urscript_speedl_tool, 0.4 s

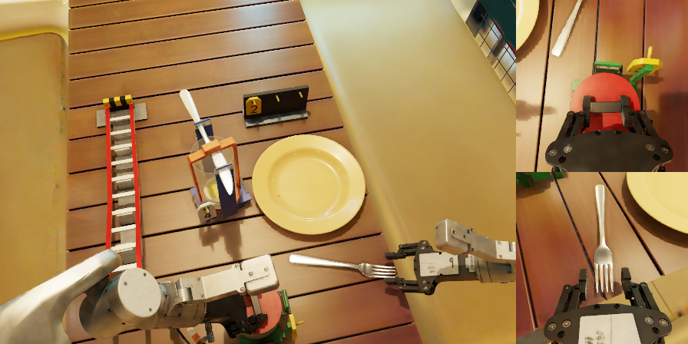R 245 777 245, -83 54 13, 16 0 99, 39. L -6 721 167, 61 77 18, 27 1 -96, 34. Camera 809, 0 87 50, 100 0 0

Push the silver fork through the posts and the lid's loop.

speedl(in_tool([-0.017, 0.000, 0.016, 0.00, 0.00, 0.00]), a=5) # right
rq_move(112) # right
speedl(in_tool([0.000, 0.000, 0.000, 0.00, 0.00, 0.00]), a=5) # left
rq_move(255) # left
